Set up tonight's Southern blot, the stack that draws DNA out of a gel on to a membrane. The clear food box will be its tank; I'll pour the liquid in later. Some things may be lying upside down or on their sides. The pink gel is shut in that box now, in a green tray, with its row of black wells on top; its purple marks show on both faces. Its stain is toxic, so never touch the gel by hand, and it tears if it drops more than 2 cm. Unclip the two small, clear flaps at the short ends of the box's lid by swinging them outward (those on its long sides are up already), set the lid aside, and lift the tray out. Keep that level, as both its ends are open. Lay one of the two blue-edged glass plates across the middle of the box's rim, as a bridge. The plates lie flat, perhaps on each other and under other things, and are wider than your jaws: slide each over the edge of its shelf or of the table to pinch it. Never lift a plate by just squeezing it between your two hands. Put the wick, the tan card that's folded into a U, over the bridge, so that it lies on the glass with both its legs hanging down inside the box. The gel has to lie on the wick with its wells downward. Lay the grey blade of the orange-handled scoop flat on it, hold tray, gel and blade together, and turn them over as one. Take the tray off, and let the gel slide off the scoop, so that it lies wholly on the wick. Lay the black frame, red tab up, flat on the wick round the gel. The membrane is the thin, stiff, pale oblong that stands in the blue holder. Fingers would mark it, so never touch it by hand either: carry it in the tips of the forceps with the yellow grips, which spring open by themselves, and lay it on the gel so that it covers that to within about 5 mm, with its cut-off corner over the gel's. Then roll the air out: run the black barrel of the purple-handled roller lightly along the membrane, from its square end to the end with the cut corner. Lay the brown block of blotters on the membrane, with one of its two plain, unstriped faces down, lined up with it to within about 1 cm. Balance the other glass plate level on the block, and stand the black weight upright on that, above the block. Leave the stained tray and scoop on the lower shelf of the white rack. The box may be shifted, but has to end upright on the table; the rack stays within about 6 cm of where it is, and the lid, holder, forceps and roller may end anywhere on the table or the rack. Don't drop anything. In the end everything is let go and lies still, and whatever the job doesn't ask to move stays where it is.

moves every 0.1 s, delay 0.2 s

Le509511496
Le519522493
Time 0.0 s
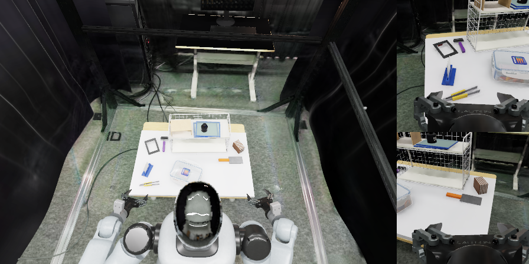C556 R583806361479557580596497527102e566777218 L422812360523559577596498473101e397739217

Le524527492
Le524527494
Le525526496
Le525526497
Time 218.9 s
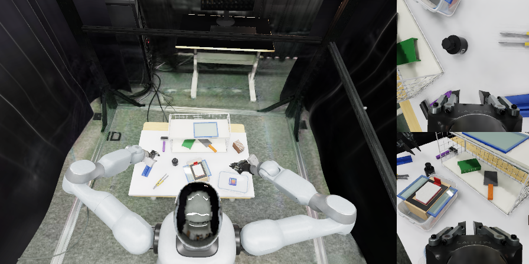C556 R552814403447572545565500576015e638720302 L438838426526588539446547430037e382713337

L499504517504513513500
L500502518504513514500
L499502517504514514500
L499502518504514514500e515500515
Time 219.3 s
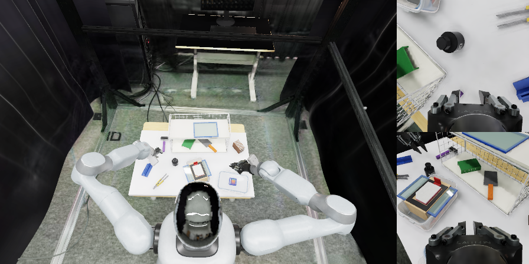C556 R552814403447572545565500576015e638720302 L439839433518590540425539447037e389711346

L498503517504513513500e515502514
L501503517503513513500
L501503517503514513500
L499502516504512512500
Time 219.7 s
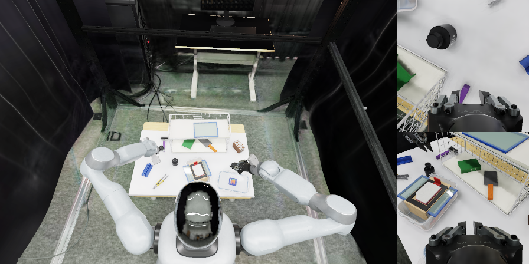C556 R552814403447572545565500576015e638720302 L441840440509590543409526466037e396711352

L498502514503510511500
L499502511502508509500
L497501506501504505500e504503503
L495502504501503504500e501503501
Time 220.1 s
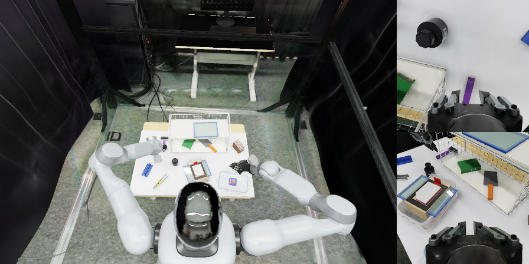C556 R552814403447572545565500576015e638720302 L443840446503588547402512484037e404710357

L497501506501504504500
L499501507502505505500
L497502506502505505500
L497502505501504505500
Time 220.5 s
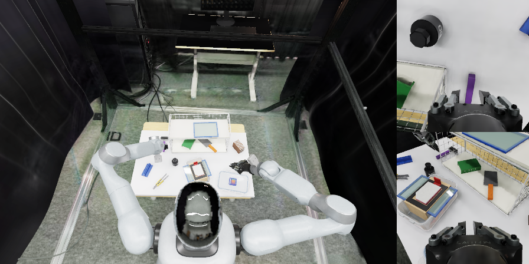C556 R552814403447572545565500576015e638720302 L443841449501587549401507491037e406711359

L498501505501503504500
L497501503500502503500
L495501501
L496500501
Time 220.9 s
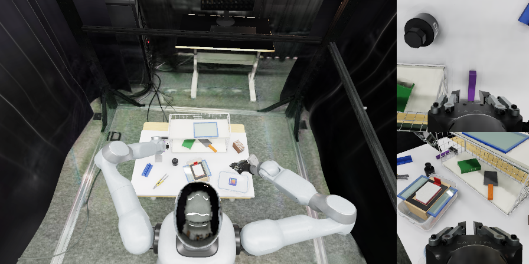C556 R552814403447572545565500576015e638720302 L443841451500586551400501497037e409711360

L497500500
L497500500
L497500500
L498500500
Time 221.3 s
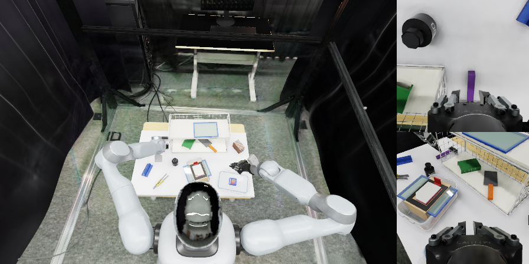C556 R552814403447572545565500576015e638720302 L443841451499586551400501497037e409711360

hold
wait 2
L499507506
L498513510
L499516509
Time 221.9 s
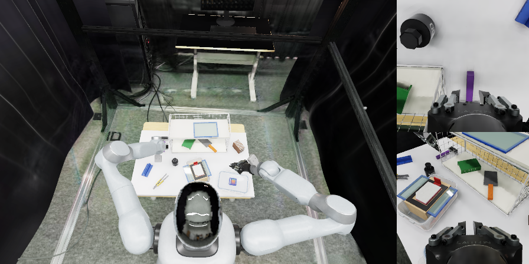C556 R552814403447572545565500576015e638720302 L442842451499586551400500497037e409711361

L500511508
L502508507
L503507505
L503507504
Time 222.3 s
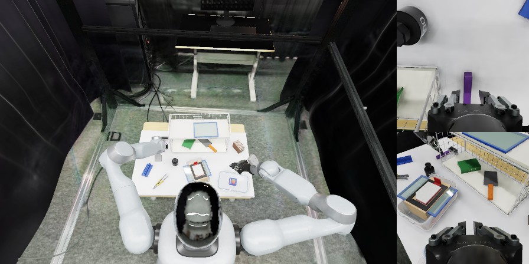C556 R552814403447572545565500576015e638720302 L441847454498586551400500497037e412716362

L502506504
L503505504
L503505504
L503506503
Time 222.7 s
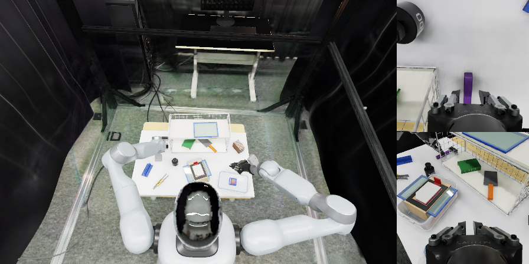C556 R552814403447572545565500576015e638720302 L441849456498586551400500497037e413718363

L503504502
L503502500501500499469
L504500500501500499469
L504502498500500499478
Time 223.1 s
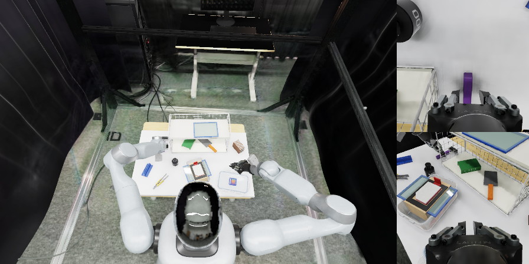C556 R552814403447572545565500576015e638720302 L441851457498586551400500497032e414720364

L503502498499500499491
L503502498499500499491
L502502498500500500491
L502501499
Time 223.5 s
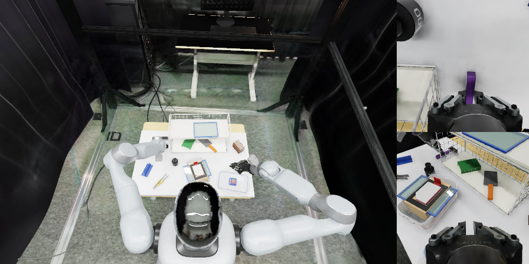C556 R552814403447572545565500576015e638720302 L441851457498586551400500497016e414720364

L501501498
L501501498
L501501498
L501501499
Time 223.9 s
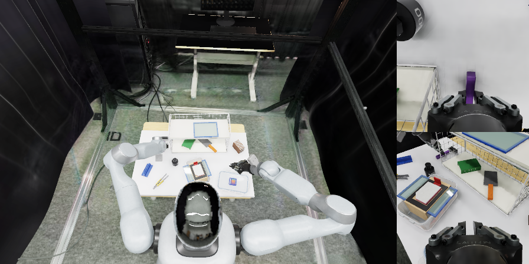C556 R552814403447572545565500576015e638720302 L441851457498586552400500496016e414719364

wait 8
L500487496
L499472494
L493460484500499499490
L489459471
L488463460499499500490
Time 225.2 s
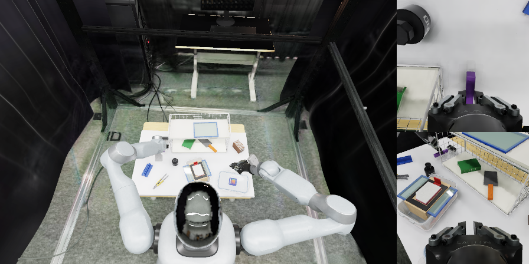C556 R552814403447572545565500576015e638720302 L442847455499586550400500497016e412716363

L491463458e464473466
L495463462499499499490e466478465
L500464463499498498490
L510465467499498499490
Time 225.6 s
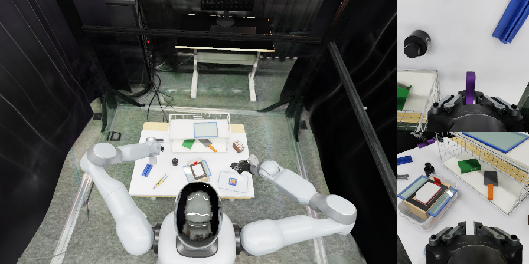C556 R552814403447572545565500576015e638720302 L437831440497587549400499496016e399702353

L514470467497498499490
L521476473497498498490
L523478481498497498490e497494493
L522482487498498499490e499497497
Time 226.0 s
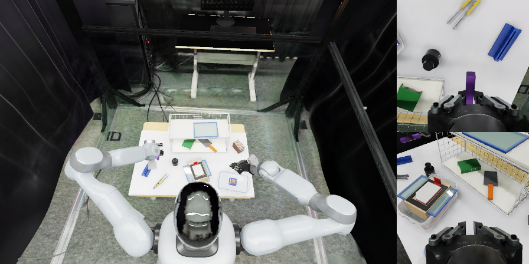C556 R552814403447572545565500576015e638720302 L440818423497590544400501493016e391694342

L524484490498498499490
L528485490498497499490
L532484490498497499490
L531485491498497499490
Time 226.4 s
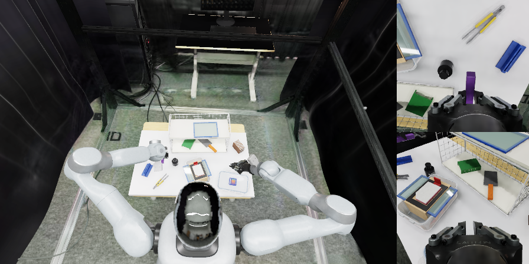C556 R552814403447572545565500576015e638720302 L449813414497592539401501490016e392692342

L531486491498497499490e511499510
L532486491497497499490e511501510
L520490496
L519489498499498499490
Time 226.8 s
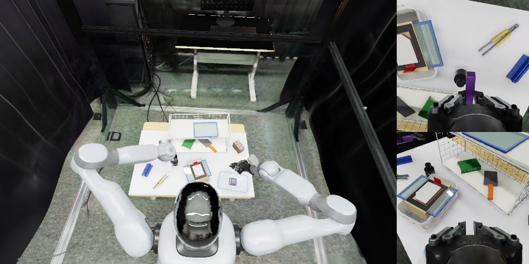C556 R552814403447572545565500576015e638720302 L462809407496594533401501486016e397690346

L524489493498496499490
L533486492498497498490
L519491496
L519493497499498499490
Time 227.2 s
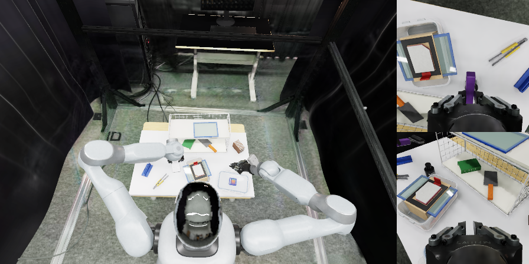C556 R552814403447572545565500576015e638720302 L472806402497596528402502483016e403689350

L526493493497496499490
L532491494497496499490e518506515
L531497498496496499490e518512517
L533504500494495498490
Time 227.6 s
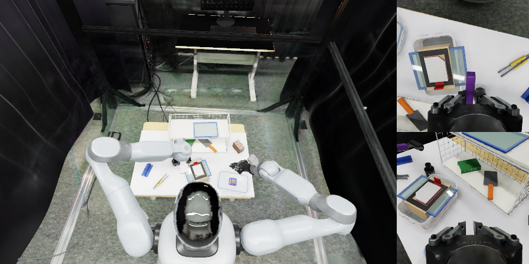C556 R552814403447572545565500576015e638720302 L482804397497597523402502480016e409689354

L530505502495495498490
L528509506496494498490
L526512507495494498490
L522512507496495499490
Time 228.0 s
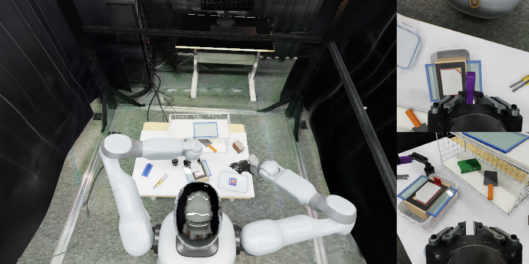C556 R552814403447572545565500576015e638720302 L495807393498599513403501475016e418694361

L517508509497496499490e513518510
L511503507499497499490e506514506
L505505508
L503506507501498500490
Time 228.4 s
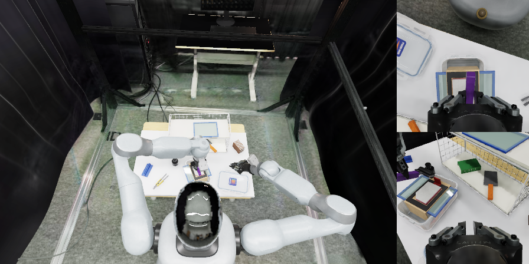C556 R552814403447572545565500576015e638720302 L503813392498600506404500471016e426700365

L503508506
L501506508500498500490
L500505507
L500504507e498509501
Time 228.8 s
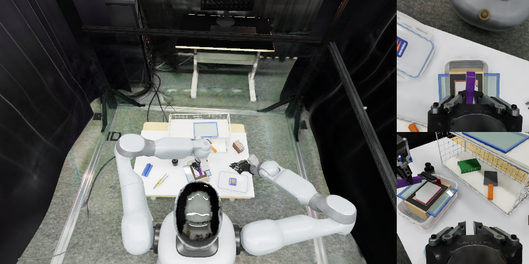C556 R552814403447572545565500576015e638720302 L506816392498600505405500470016e427703367

L501504506e498510501
L501503506501498499490
L500501508
L499500508
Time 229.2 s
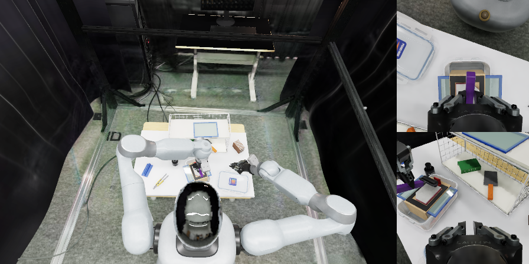C556 R552814403447572545565500576015e638720302 L506819392498600504405500470016e428707367

L499498508
L499497507
L499497507
L499497507
L499498506
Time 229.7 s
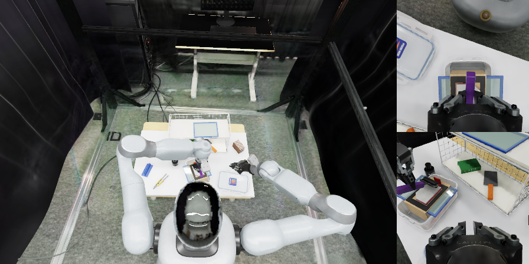C556 R552814403447572545565500576015e638720302 L506820392499600504405500470016e428708368

L500498504
L500499502
hold
hold
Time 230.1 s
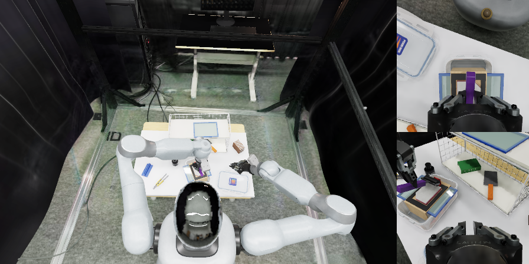C556 R552814403447572545565500576015e638720302 L506819394499600505405500469016e428708368

hold
L499506501500500501507
L499512502501500501500
L499513499
L498510497
L499506498
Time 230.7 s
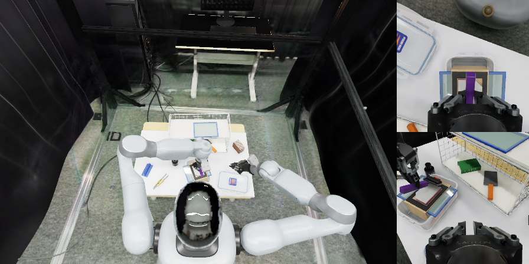C556 R552814403447572545565500576015e638720302 L506821395498600506405501468016e428708368

L499504498e499507501
L502503494e499508501
L504502489
L505502485
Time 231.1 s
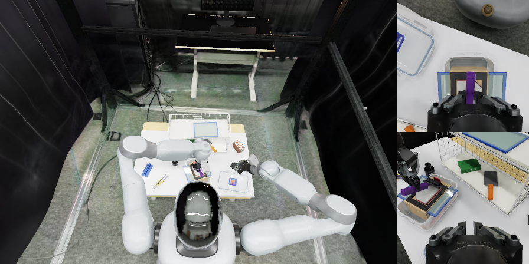C556 R552814403447572545565500576015e638720302 L506823395498600507405500468016e428710368

L505503484
L505503483
L505503483
L505504483e501509501
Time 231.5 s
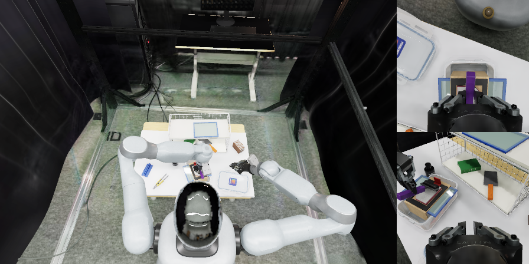C556 R552814403447572545565500576015e638720302 L507823391498600507405501468016e428711368

L506504483e501510501
L506503482
L505502484
L505503483
